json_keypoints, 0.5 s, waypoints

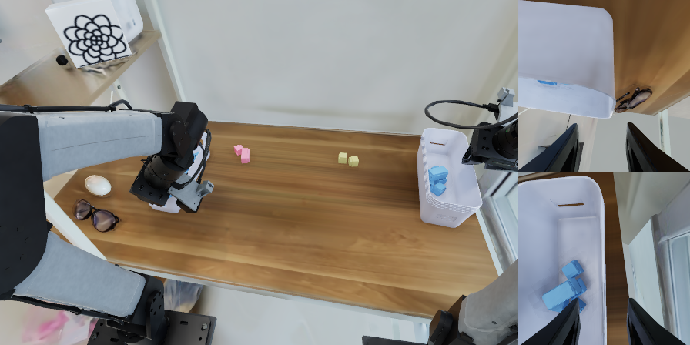R 368 -364 104, 43 4 -90, -17 -98 -12, 41. L 249 310 92, 21 63 -75, -98 12 -17, 41. Camera -111 -11 550, 67 15 -73, 14 -99 -7
{"right": {"points": [316.3, -369.0, 212.0, 373.5, -334.5, 107.7, 363.1, -394.2, 100.2]}, "left": {"points": [223.8, 234.6, 182.2, 218.8, 313.5, 86.8, 278.8, 306.2, 97.3]}}

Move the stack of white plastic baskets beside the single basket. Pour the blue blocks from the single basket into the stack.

{"right": {"points": [315.6, -366.9, 189.3, 368.0, -352.4, 81.9, 364.7, -372.0, 79.5]}, "left": {"points": [223.4, 235.6, 154.4, 237.1, 312.1, 62.4, 256.7, 309.4, 65.3]}}
